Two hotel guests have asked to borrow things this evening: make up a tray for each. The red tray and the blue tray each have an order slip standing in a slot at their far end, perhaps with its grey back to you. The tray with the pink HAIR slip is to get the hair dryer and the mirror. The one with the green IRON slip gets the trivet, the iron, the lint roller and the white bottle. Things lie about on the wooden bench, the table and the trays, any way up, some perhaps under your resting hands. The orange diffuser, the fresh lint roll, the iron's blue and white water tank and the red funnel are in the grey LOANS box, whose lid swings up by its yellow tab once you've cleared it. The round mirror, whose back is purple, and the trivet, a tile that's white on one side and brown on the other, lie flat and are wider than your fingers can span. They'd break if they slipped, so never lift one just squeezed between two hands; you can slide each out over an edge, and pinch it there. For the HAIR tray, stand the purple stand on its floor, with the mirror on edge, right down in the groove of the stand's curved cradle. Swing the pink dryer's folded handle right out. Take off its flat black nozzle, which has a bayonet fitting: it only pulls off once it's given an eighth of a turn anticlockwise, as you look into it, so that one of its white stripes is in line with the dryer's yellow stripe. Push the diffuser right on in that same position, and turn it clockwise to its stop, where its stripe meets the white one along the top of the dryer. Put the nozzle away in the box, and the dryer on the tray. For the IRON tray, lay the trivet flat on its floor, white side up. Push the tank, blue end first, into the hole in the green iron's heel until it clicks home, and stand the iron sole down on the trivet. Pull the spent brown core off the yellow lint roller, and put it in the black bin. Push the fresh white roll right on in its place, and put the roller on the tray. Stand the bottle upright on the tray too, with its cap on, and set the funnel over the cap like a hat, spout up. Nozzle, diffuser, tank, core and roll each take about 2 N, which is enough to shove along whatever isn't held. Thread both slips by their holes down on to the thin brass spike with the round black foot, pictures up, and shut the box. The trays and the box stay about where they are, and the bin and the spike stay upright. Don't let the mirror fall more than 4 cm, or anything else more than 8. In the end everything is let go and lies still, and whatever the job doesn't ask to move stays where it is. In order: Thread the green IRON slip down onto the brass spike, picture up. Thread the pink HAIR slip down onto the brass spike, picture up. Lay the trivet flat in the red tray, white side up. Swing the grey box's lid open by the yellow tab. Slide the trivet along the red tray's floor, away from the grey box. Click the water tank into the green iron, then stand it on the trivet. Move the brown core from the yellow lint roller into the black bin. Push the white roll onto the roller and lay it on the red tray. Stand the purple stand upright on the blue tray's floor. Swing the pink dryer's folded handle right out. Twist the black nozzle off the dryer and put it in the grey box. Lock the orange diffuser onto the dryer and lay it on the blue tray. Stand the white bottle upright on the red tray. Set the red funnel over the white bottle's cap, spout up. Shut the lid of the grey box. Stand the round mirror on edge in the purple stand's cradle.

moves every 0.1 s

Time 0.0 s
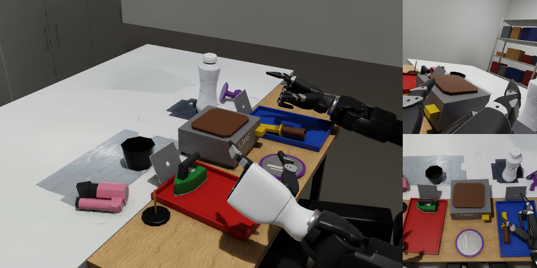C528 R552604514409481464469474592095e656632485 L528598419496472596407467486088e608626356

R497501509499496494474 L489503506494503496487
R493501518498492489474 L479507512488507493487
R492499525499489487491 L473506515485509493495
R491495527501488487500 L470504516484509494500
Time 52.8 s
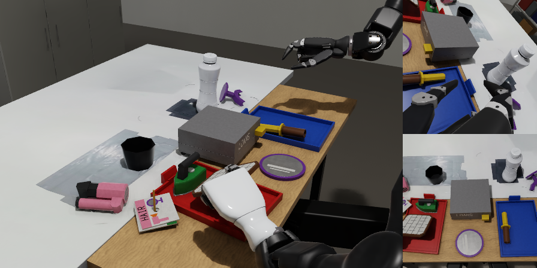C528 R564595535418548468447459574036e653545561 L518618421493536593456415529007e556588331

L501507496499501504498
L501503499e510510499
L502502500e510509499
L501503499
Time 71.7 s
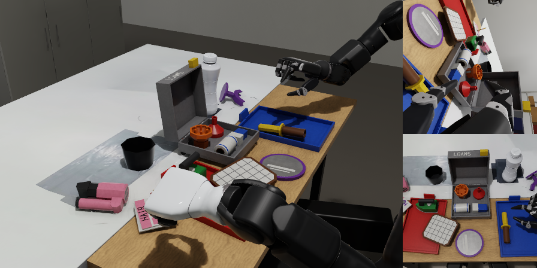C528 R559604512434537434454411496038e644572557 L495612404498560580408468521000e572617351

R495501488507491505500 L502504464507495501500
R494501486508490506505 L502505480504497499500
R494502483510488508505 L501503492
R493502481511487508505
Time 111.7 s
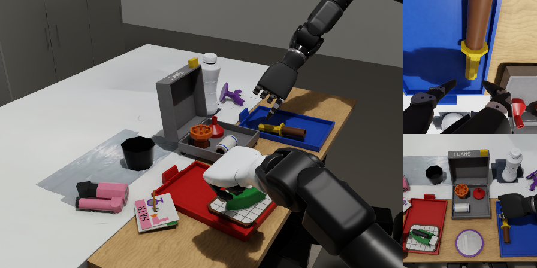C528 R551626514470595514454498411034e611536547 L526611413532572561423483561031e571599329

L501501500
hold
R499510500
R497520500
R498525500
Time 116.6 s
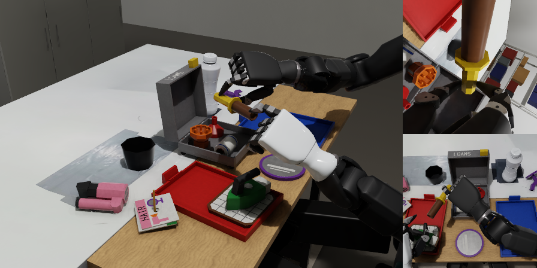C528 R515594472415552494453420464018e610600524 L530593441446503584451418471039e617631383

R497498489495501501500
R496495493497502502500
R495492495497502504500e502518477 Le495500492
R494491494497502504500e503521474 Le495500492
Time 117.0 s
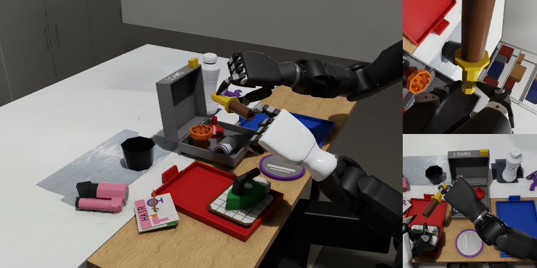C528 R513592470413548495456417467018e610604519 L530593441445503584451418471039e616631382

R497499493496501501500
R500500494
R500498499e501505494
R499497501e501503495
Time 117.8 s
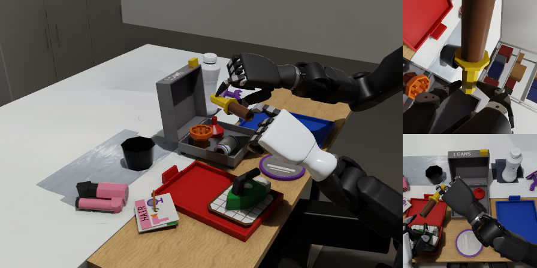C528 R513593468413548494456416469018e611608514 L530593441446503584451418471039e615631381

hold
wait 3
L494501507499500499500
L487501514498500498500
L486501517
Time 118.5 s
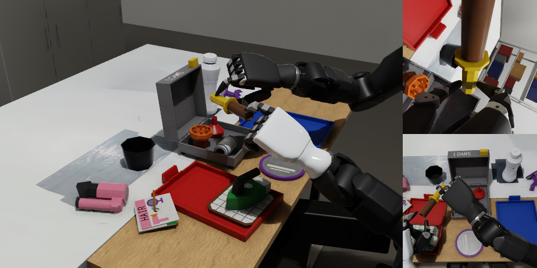C528 R513592468412548494456416469018e611608514 L528593444446504584450418472039e612632383

L489499516
L492500513
L494500510
L497501506500500499494
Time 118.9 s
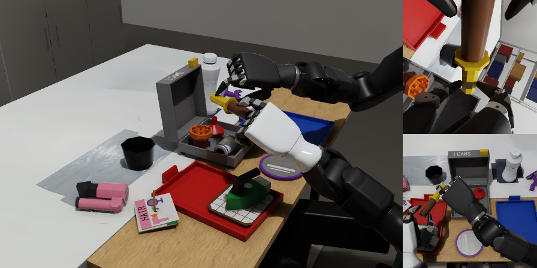C528 R513592469412548494456416469018e611608514 L525592447446504584451418472039e609632387

L499501503500500499494
L500502501499500499488
L500502501499500500488
L500502501499500500488
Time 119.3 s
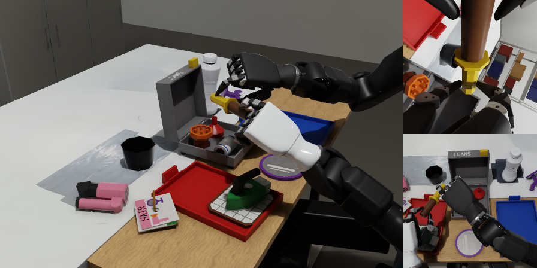C528 R513592469412548494456416469018e611608514 L525592448446504584450418472024e609632387

L500501501500500500488
L500500501500500500490
L500501501500500500491
L500500500500500500494
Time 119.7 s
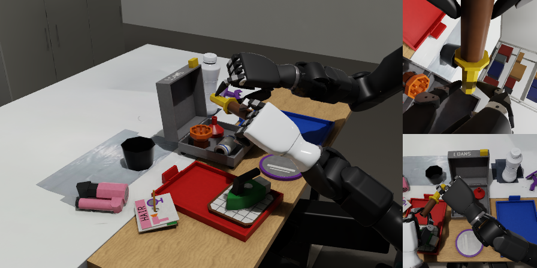C528 R513593469413548494456416469018e611608514 L524593448446505584450418472021e609632387

L500500500500500500494
L504500495500500500504
L507500489
L509500486
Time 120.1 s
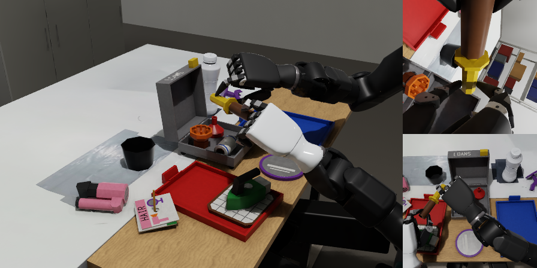C528 R513592468413548494456416469018e611608513 L526592446445504584450418472021e610632386

L510500486
L510499486
L509500486
L511499485
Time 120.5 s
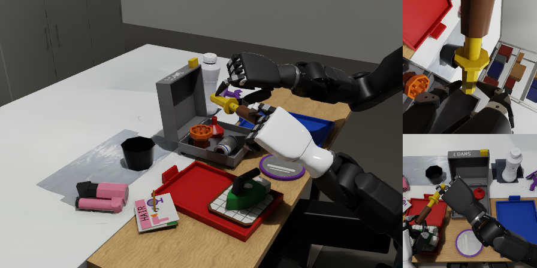C528 R513592468413548494456416469018e611608513 L529592441445504584450418472021e614631382

L511499485
L510499486
L507500491
L506500493
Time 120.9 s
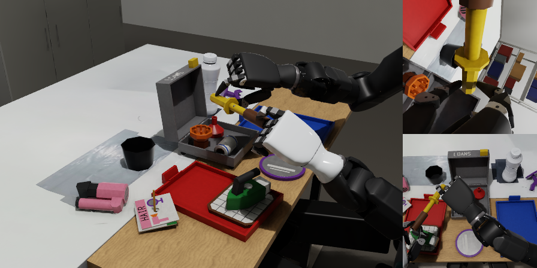C528 R513592468413548494456416469018e611608513 L532592437446505584450418472021e617630378

L505500493
L505499492
L505499492
L505499492
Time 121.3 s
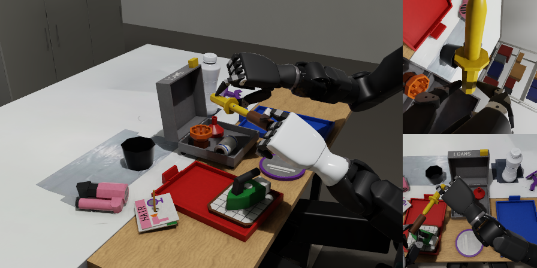C528 R513592468413548494456416469018e611608513 L534592435446505584450418472021e619630376

L505499492
L504499494
L503499496
L502499498
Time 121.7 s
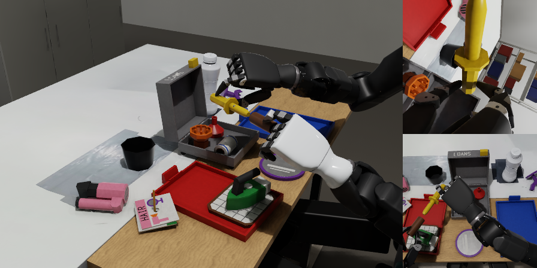C528 R513592468413548494456416469018e611608514 L535592433446505584450418472021e620629374

hold
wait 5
R506498511 L488505507495499498500
R512497521 L476510515490499495500
R514498527e520509509 L471509518489499495500
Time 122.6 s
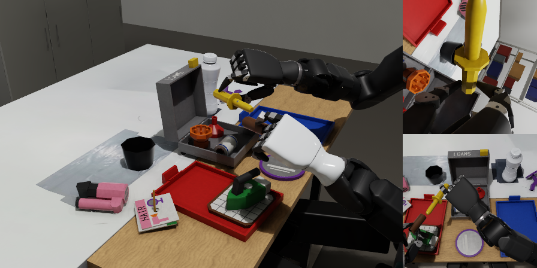C528 R515591472412547493457415469018e614609516 L530595436446515583446419479021e616630376

R515500529e522512506 L470505518489499497500e469507524
R516502527 L468506519489499497500e468506528
R516503525 L468505519490499496500
R516501528 L468505521490500496500
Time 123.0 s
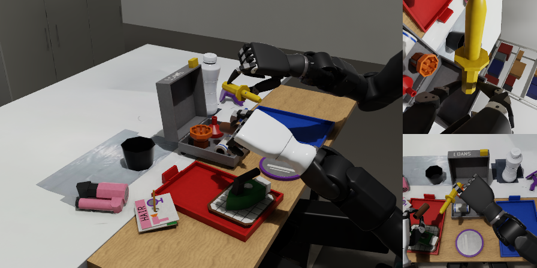C528 R521590481412548493456415470018e621611520 L519599443447532578441419493021e604632384

R516500528e520503514 L467504520489500497500
R516499528e521502513 L465504520488500498500e462498524
R510501517 L477499513493500499500e477498521
R505502508 L477499514494500499500
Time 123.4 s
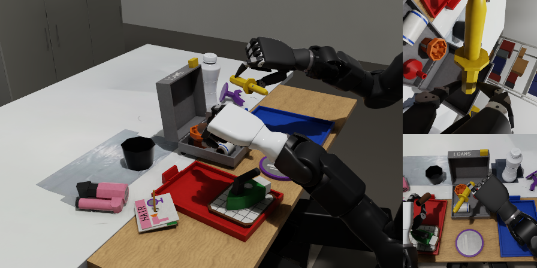C528 R525590490413548495455416469018e627611524 L508602449448544573439421504021e591631390

R502501501 L473504517490500498500
L468505521488501497500
R501499498 L466502521487501497500
R501499498 L465501521487501497500
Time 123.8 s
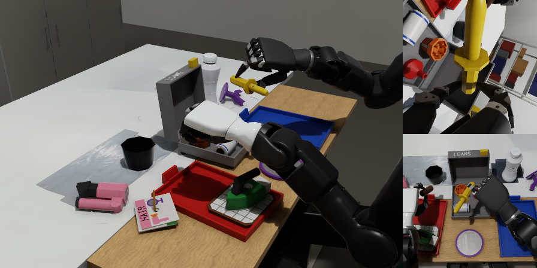C528 R525590490413548495455416469018e627611524 L497606455451559564434427517021e579628395

L469500520488501498500
L469500520487501497500
L468502521485501494500
L475499516489500496500
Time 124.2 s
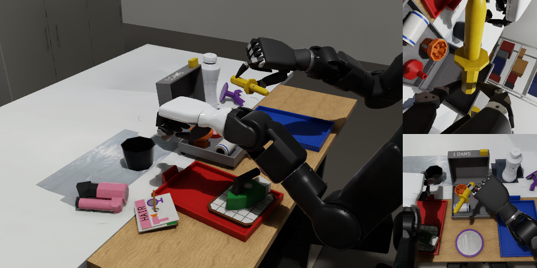C528 R526590490413548494455416469018e627611524 L485609462456573553429436530021e565622401

L474497517489500496500
L472504519485499494500
L479501514489499496500
L482496515491500497500
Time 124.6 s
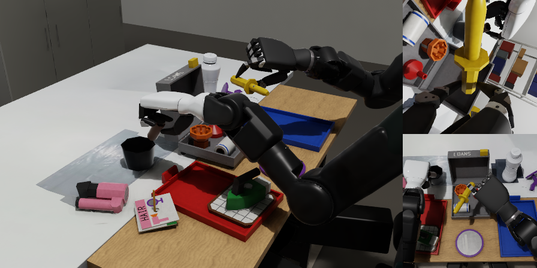C528 R526590490413548494456416469018e627611524 L477611468461583540425446539021e555614408

L481500513490500495500
L481504512489499494500
L487497508494499498500
L490497508495500499500
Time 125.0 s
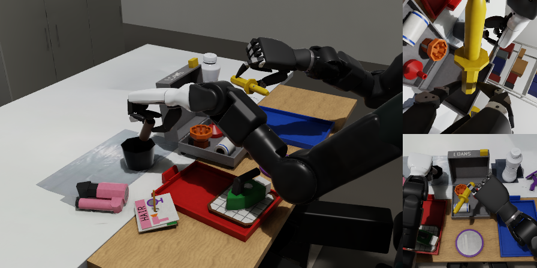C528 R526590490413548494456416469018e627611524 L472612472466589531422455544021e548607413

L490500506494500498500
L490502505493499497500
L491499505495499498500
L492498506496500498500
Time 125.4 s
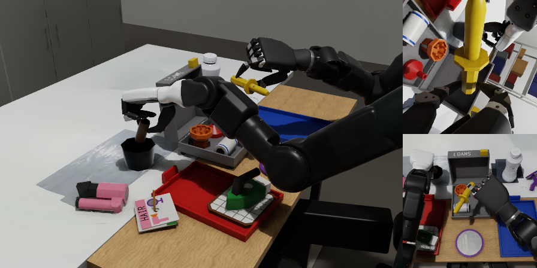C528 R526590490413548494456416469018e627611524 L469614474470592524420462547021e545603416

L493500505496500498500
L493500504495499499500
L494499504496499499500
L496498503
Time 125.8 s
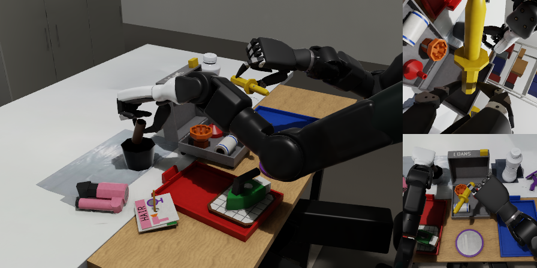C528 R526590490413548494456416469018e627611524 L466615475471594519419466548021e543599418

L498498502
hold
hold
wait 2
R501501501493496501500 L499506499499499502500
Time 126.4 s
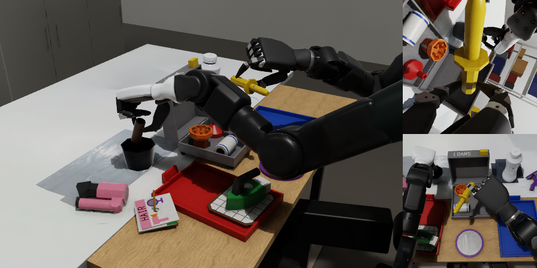C528 R526589489412547492457415470018e627611524 L466614475471594518419466548021e543599418

R502501501487492501500 L499514498499498504500
R501506507485493500500 L500518498500498503500
R501508508484494500500 L502521499
R502509506483495500500 L502515500
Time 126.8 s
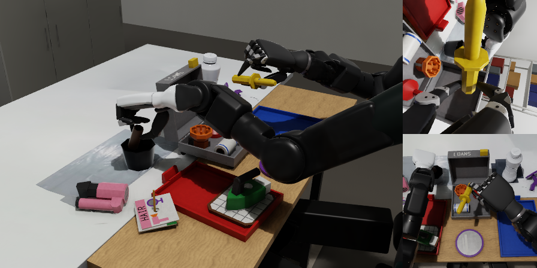C528 R527589489413540471462409485018e630613524 L465619474467593517420463546021e544600418

R503510505483496499500 L502510500
R503510505482496498500 L501505500500500500528
R503510503482497498500 L501503500500500500528
R504510503482499498500 L501501500500500500514
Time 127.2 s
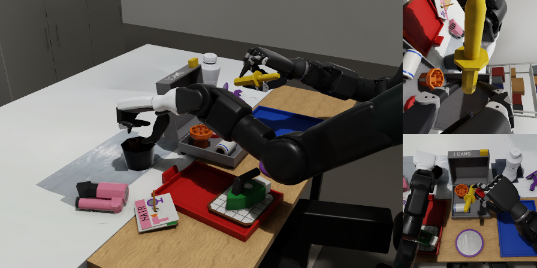C528 R528591491415532457462408507018e634616522 L465620474467593517420463546038e545601418

R505511501481499498500 L501500500
R505512500481500498500e510509489 L505489497
R504513500481501497500e510509489 L508478495
R504514500482502496500 L512472497502503497500
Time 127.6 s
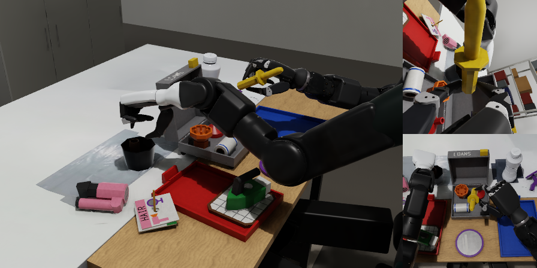C528 R530593492416520450461413530018e637620517 L468616474469593518419464547039e545601417

R504514500481502496500 L516473498504505494500
R505514499480503496500 L519477499507507490500
R504514499481504496500 L522480502510508488500
R504514498481504495500 L523483502510509487500
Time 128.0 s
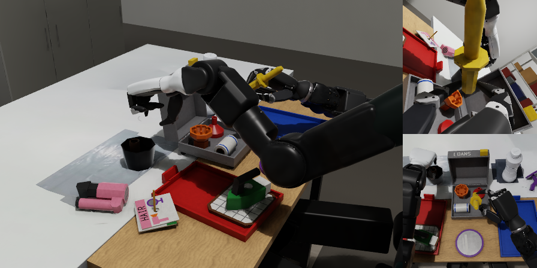C528 R532598492415511449459426553018e641624509 L477608475487595530420472553039e544601416

R504514497481504495500 L524485503510509486500
R505513497481504495500 L523487503510509486500
R505513496481505494500 L523488503510509486500
R505513496481505493500 L524490503509509487500e493497488
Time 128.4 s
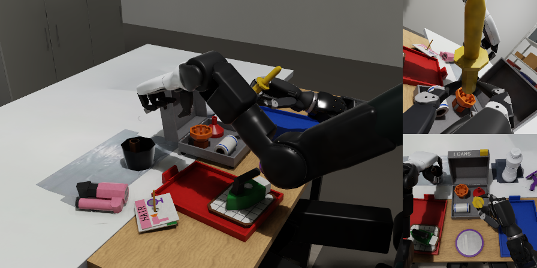C528 R534602492412504452458444572018e644628499 L488604477512589543423481561039e543601415

R505512495481505493500 L524492504509509487500e492498484
R505512496482505492500 L523496501508509487500
R505512495483504491500 L524498501509508486500
R506511495483504490500 L526500503510508485500
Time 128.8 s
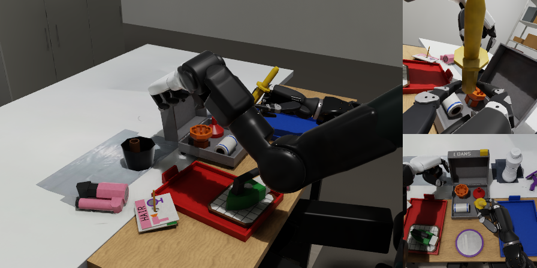C528 R535606492409503458460468586018e646630489 L498601479534579551428487568039e541601411

R506511495483504490500 L527501505510509485500e500505486
R504506495489503494500e502502472 L529502507510510485500e499506483
R502502496496501498500e500501480 L526505503508508486500
R500501497 L524504502510508486500
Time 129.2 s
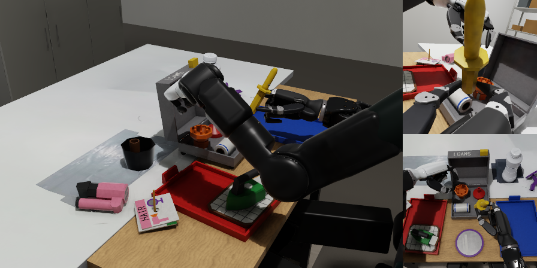C528 R537608492408504461461481590018e647631481 L509600481556561556436489576039e542603408

R500502497 L526502504511509486500e506509491
R499501497 L528503506511510485500e504508490
R499501498 L526505505509509486500
R500501498 L513505501505505492500
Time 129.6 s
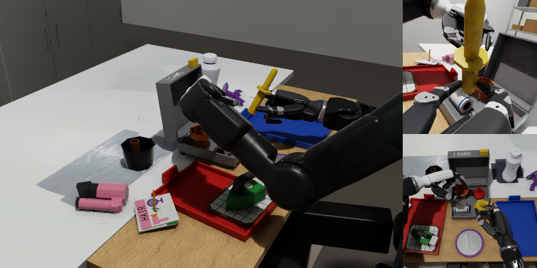C528 R537608491408504461461481590018e647631480 L520600484573541554445490583039e544606406

Re498500491 L513503502505505493500e500502492
Re498500489 L517500504507507492500e499501491
L515505502504506493500
L507504500502503495500
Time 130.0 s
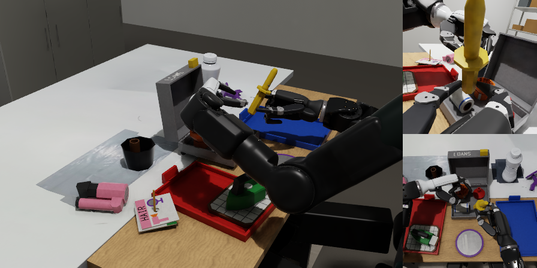C528 R537608491408504461461481590018e647631478 L525600485581529551450489586039e545607404

L507501501503503495500
L509499502504504495500e496498491
L510500502503504495500e495497489
L507505500501503497500
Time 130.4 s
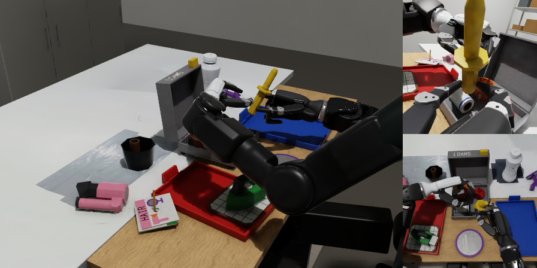C528 R537608491408504461461481590018e647631478 L529600486585521548454488588039e544607403

L504502499502502497500
Re498499493 L506500501503503496500
Re498499492 L507500501503503497500e497498496
L505501501e497498495
